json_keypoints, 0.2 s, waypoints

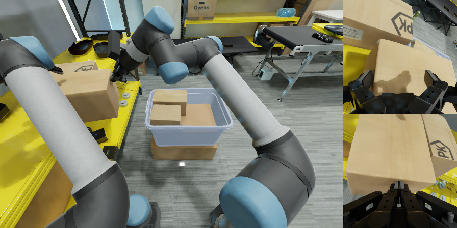R 358 317 949, 14 71 -69, 92 17 36, 1. L 316 524 973, 66 -24 -72, 23 -84 49, 85. Camera -120 77 1240, 69 3 -72, 2 -100 -2
{"right": {"points": [341.2, 231.5, 1031.6, 348.6, 314.9, 944.9, 368.1, 318.5, 952.6]}, "left": {"points": [236.8, 552.8, 1058.6, 327.5, 479.9, 998.3, 303.8, 568.5, 947.2]}}

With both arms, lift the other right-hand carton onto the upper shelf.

{"right": {"points": [333.5, 325.8, 1026.3, 337.3, 414.7, 945.1, 355.6, 418.3, 952.4]}, "left": {"points": [226.5, 644.9, 1059.0, 313.7, 568.9, 997.7, 294.2, 659.2, 947.8]}}
